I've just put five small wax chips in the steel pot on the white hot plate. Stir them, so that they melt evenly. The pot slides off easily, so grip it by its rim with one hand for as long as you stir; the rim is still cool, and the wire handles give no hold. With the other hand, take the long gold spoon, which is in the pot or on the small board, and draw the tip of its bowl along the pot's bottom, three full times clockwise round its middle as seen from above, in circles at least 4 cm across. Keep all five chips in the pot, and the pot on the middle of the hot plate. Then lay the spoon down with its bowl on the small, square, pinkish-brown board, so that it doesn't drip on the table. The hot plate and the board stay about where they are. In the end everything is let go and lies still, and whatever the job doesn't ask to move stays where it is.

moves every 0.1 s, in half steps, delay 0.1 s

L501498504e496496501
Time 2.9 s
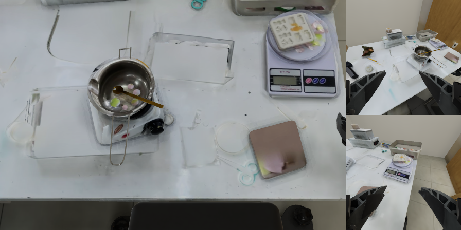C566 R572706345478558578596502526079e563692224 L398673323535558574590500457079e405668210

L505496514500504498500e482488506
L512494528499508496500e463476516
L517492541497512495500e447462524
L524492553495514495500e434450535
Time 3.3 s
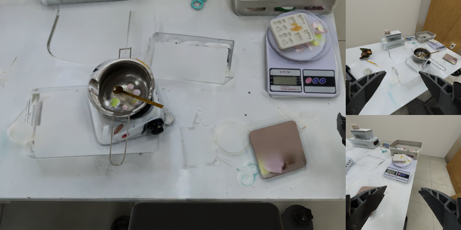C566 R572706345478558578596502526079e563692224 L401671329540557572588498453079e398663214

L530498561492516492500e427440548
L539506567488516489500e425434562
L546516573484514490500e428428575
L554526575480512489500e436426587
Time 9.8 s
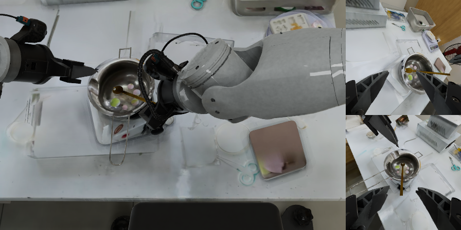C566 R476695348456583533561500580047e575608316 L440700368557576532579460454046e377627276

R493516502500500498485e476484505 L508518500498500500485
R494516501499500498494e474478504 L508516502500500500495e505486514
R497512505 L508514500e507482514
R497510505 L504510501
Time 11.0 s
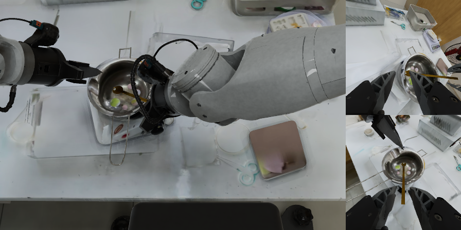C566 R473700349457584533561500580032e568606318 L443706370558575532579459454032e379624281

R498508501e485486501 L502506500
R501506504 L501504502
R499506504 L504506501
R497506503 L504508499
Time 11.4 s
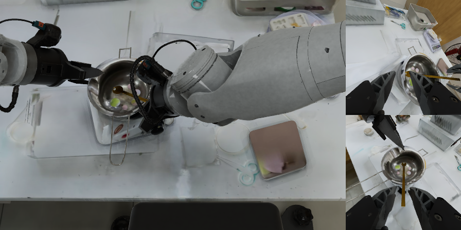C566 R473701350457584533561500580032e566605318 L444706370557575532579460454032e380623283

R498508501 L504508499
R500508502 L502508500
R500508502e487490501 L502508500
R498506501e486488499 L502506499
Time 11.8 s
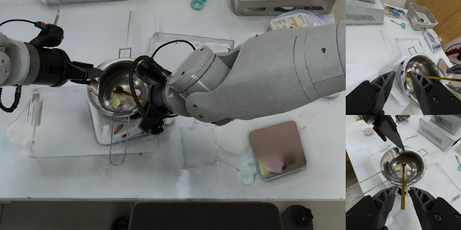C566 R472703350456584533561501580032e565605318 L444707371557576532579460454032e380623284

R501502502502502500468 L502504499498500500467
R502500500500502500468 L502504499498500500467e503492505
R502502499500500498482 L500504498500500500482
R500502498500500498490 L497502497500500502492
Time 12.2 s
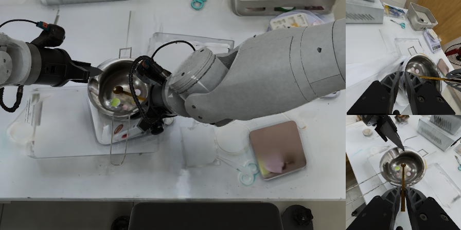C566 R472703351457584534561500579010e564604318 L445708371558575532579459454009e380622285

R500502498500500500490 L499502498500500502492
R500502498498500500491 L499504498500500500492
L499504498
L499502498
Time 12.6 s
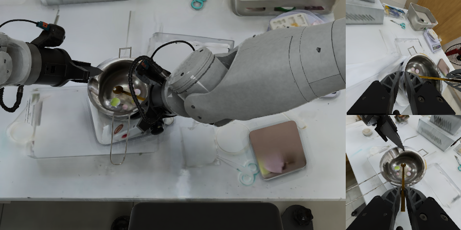C566 R472703351457584534561500579010e564604318 L445708371558575532579459454009e380622285

L499502498
L499504498
L499502498
L499502498
L499502498
L499502498
L499502498
L499502498
L499502498
hold
R506496508504486493491
R510490517507472487491
R512486528510470486491
R511484531512470486491
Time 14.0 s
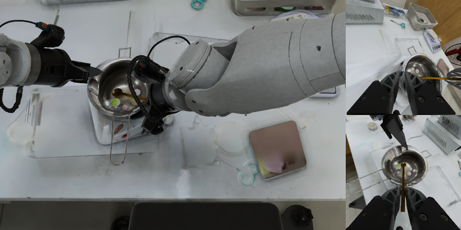C566 R473702352458586528547494588010e563601318 L445708371558575532579459454008e380622285

R507480532512470486491
R505478532512470486491
R502478533512470486491
R502480533512470486491
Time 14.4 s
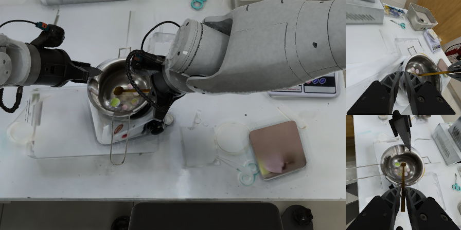C566 R475699356461589524524484596010e559597316 L445708371558575532579459454008e380622285

R498478533511470488491
R498478533511470488491
R494478532513468487491
R495478530512468486491
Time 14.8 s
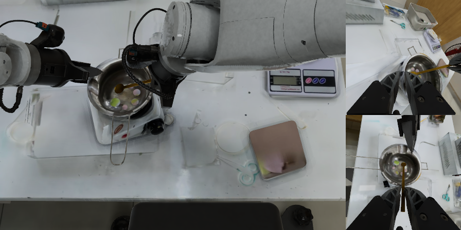C566 R475696361465591522499477597010e554593315 L445708371558575532579459454008e380622285

R491478529512468486491
R492480531512470486491
R490480526511468488491
R490480526511468488491
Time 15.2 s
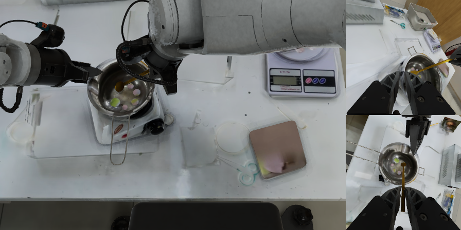C566 R474693365470593519473472592010e547591314 L445708371558575532579459454008e380622285

R488480524512468486491
R486482523512468486491
R484482523512468486491
R485482521510468486491
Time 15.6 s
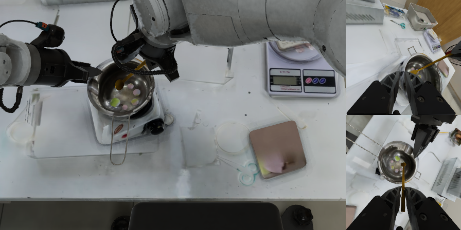C566 R472691369475595519450470581010e540589313 L445708371558575532579459454008e380622285

R481482518510468486491
R481484518512468486491
R482486514512468486491
R482486514510468486491
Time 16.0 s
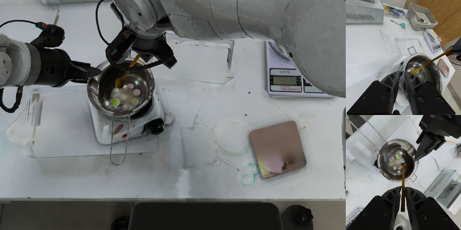C566 R468689372481596520429472565010e532589312 L445708371558575532579459454008e380622285

R481486512510466486491
R479486511510468486491
R486490507506482493491
R488492505505484495491e499508506
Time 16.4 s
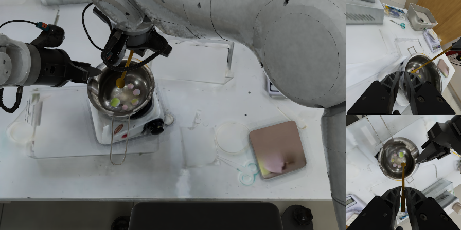C566 R465687373486597522416476549010e527590311 L445708371558575532579459454008e380622285

R488492505506478491491e499510506
R480492499504478493491
R485494501503488497491
R489496502503488497491
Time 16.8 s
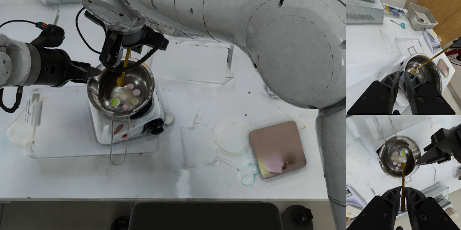C566 R463686373488597523409480537010e526591311 L445708371558575532579459454008e380622285

R489494502505484495491
R487494501506482493491e499508504
R487494501506482493491e502510507
R486496497500490498491
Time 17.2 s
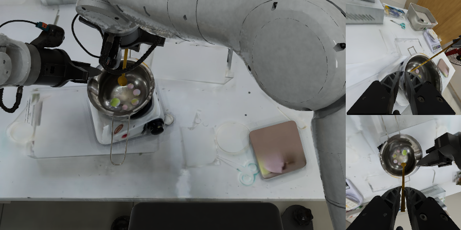C566 R462686374491596526405484526010e524592311 L445708371558575532579459454008e380622285

R494496499
R496496501
R496498499
R496496499
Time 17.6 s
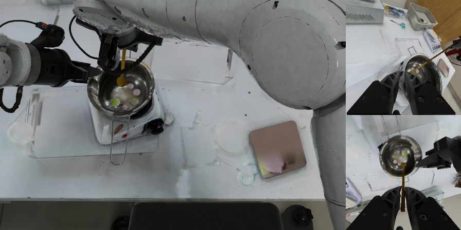C566 R462686374491596525405484525010e525593312 L445708371558575532579459454008e380622285

R496496499
R496496501
R498498501
R498498500
R498496500
R496496499
R498496501
R498496501
R498496501
R498496501
R498496501
R498496501
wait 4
R500502500
R500506500
R500508500
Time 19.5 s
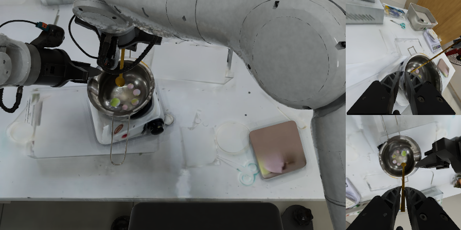C566 R461685374490596525404484524010e525593312 L445708371558575532579459454008e380622285

R500508498
R502510499e512512511
R502510499e513514513
R499512494
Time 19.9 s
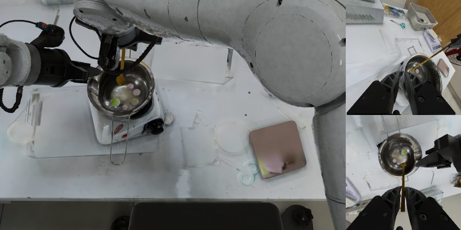C566 R461686374490596526404484525010e525594313 L445708371558575532579459454008e380622285

R499510496
R501510496
R500510498
R500510498
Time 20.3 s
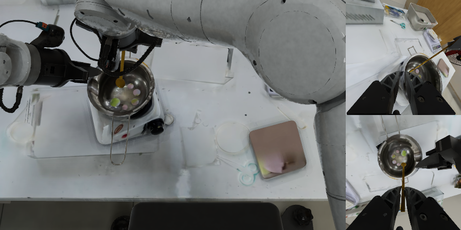C566 R461687374490596525404483525010e526595314 L445708371558575532579459454008e380622285

R500510498e510512511
R502510499e512514511
R499510496
R500500500
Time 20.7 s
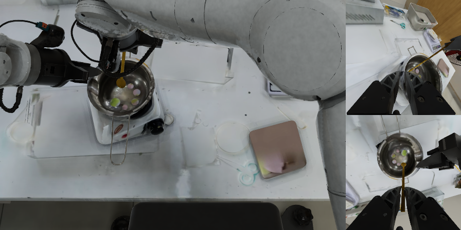C566 R461688374490596526404483525010e527597315 L445708371558575532579459454008e380622285

hold
hold
R499504498
R499504498
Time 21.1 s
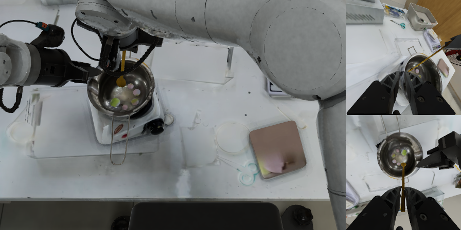C566 R461688374490596526404484525010e528597315 L445708371558575532579459454008e380622285

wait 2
R507500506
R513498513
R530498511
R542500504
R544500488
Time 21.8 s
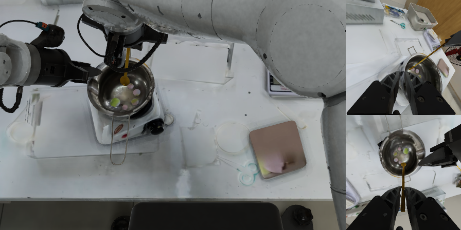C566 R465688376490596525404484524010e531596315 L445708371558575532579459454008e380622285

R540500479
R530500470
R521500464
R508500459
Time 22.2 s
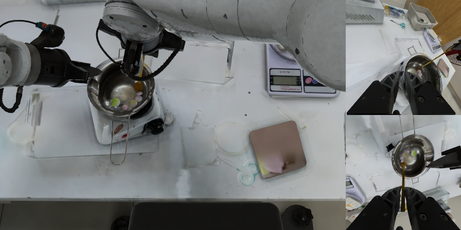C566 R471688370490596525405484525010e536592314 L445708371558575532579459454008e380622285

R496498458
R483498461
R473498467
R464500477
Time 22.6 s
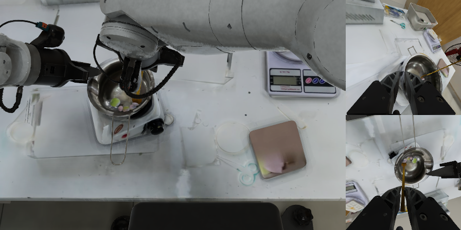C566 R469688363490596525405484525010e536589313 L445708371558575532579459454008e380622285

R461500484
R459500500
R458502510
R466502523
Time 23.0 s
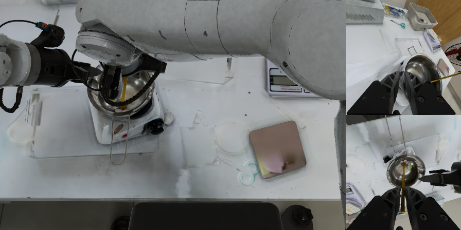C566 R461688362491596525404484525010e530591313 L445708371558575532579459454008e380622285

R470500530
R484500539
R494502542
R510504544
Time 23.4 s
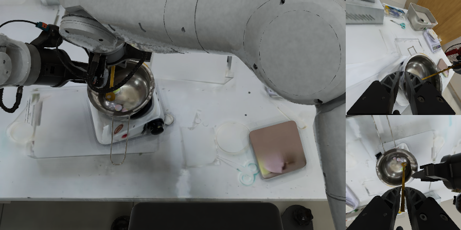C566 R456688369490596525404484524010e526596314 L445708371558575532579459454008e380622285

R519504540e515522516
R531502532e527514515
R534502523
R540500512
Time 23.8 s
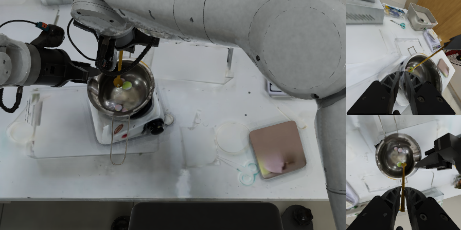C566 R461688376490596525404484524010e529598316 L445708371558575532579459454008e380622285

R545502501
R542500488
R540500481
R530500470
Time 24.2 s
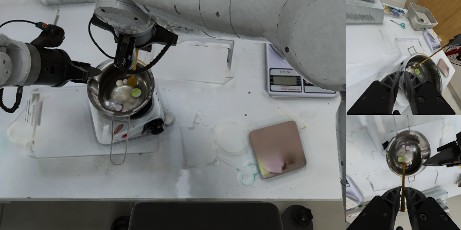C566 R469688373490596525404484525010e535595316 L445708371558575532579459454008e380622285

R523500464
R506500458
R496498458
R483498461
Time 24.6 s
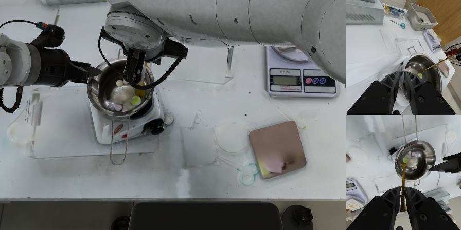C566 R471688366491596525404484525010e538592314 L445708371558575532579459454008e380622285

R473498467
R463500475
R461500484
R458500502
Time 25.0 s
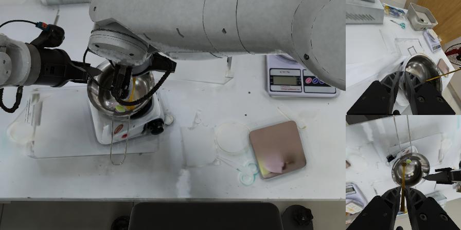C566 R465688361490596525404484525010e534591314 L445708371558575532579459454008e380622285

R458500510
R464502522
R470502530
R484502539
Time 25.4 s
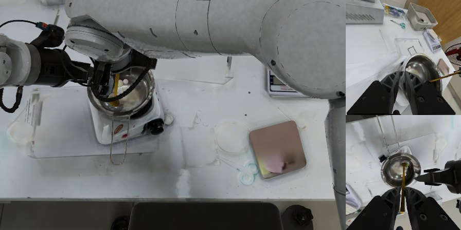C566 R457688365490596525404484524010e529595314 L445708371558575532579459454008e380622285

R496502542
R510502544
R519502540
R531502532
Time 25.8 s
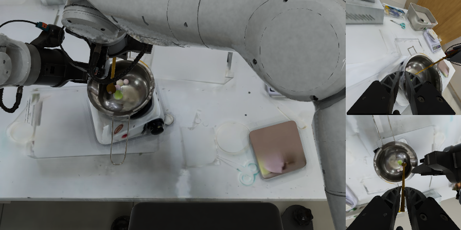C566 R458688373490596525404484524010e527598316 L445708371558575532579459454008e380622285

R539502526
R544502515
R545502503
R542500488
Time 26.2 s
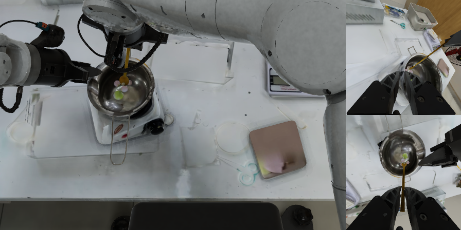C566 R465688376490596525404484525010e532597316 L445708371558575532579459454008e380622285

R540500479
R530500470
R523498464
R508498459
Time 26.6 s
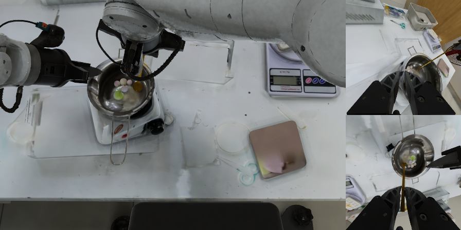C566 R472688370490596525404484525010e537593315 L445708371558575532579459454008e380622285

R496498458
R480500462
R473498467
R465500475
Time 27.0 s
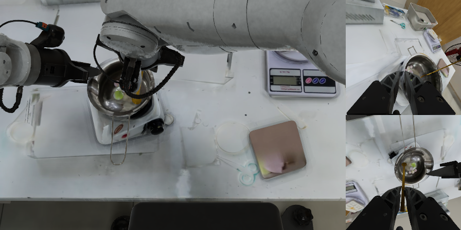C566 R469688363490596525405484525010e537591314 L445708371558575532579459454008e380622285

R461500484
R458500502
R458500510
R466500523
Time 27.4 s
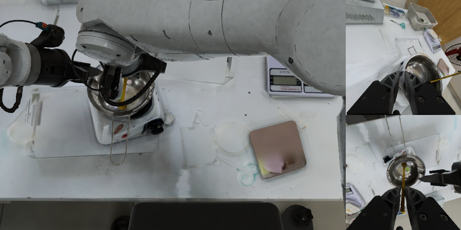C566 R461688362491596525404484525010e531593314 L445708371558575532579459454008e380622285

R470502530
R482502539
R494502542
R510502544
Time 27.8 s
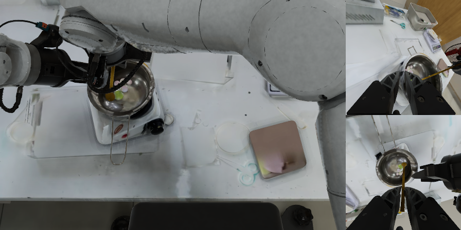C566 R456688369490596525404484524010e527597315 L445708371558575532579459454008e380622285

R519502540e513520513
R531502532e526512512
R536502523
R540502512
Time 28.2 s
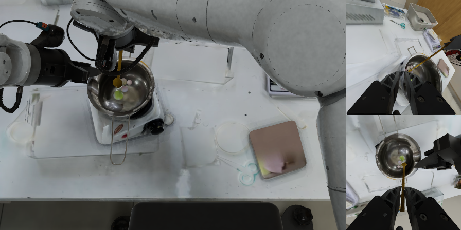C566 R461688375490596525404484524010e530599317 L445708371558575532579459454008e380622285

R545502503
R542500490
R540500481
R520488470
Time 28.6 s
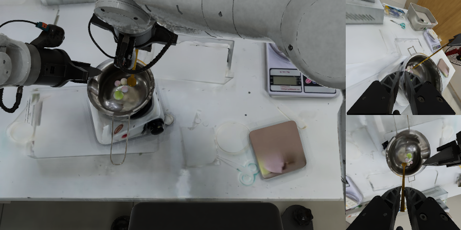C566 R469688374490596525405484525010e536596317 L445708371558575532579459454008e380622285

R503474464
R479438474
R467410490
R469394501
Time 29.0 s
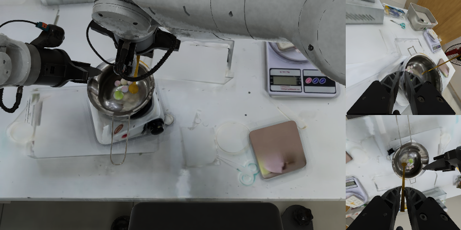C566 R467678368491597524404485525010e537591314 L445708371558575532579459454008e380622285

R479396501
R489436503
R493478504e495486488
Re496492493
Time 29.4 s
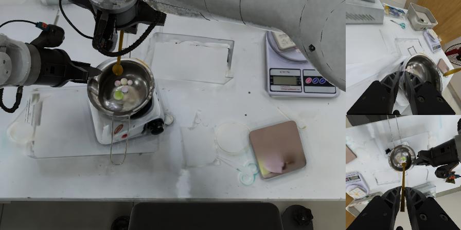C566 R464665368490596525404484525010e536587311 L445708371558575532579459454008e380622285

R503498503
hold
hold
hold
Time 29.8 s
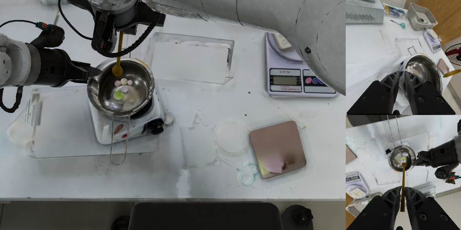C566 R464664368490596525404484525010e536586310 L445708371558575532579459454008e380622285

hold
R509502504501502502491e508498500
R533510516499506504491e522496501
R571520532493510504491e542498504
R607530542488518507491e563500505
R637542546485524513491e583502504
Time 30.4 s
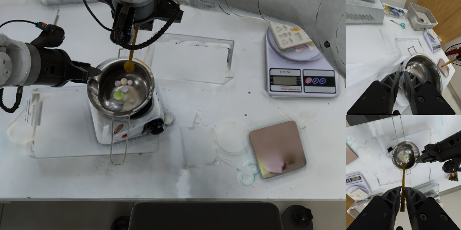C566 R476668374487597522407480532010e545586310 L445708371558575532579459454008e380622285

R662558535481528518491e601506498
R683572520476536523491e615512491
R693586495473542528491e624520483
R688596470471546536491e628528471
